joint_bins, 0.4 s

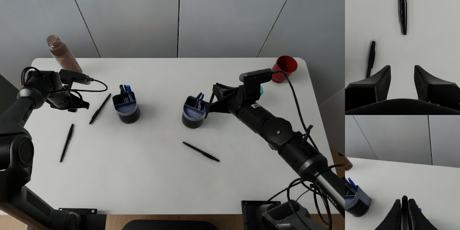R joints 24 70 -40 61 6 -48, 338 -149 283, 78 41 -47, 33 -91 -26, 7. L joints 6 108 -72 7 50 12, 383 342 104, 13 11 -99, 21 97 13, 33. Camera 11 -8 863, 40 -1 -92, -3 -100 0

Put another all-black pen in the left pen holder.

176 140 120 200 67 62 0 145 161 110 117 154 141 86
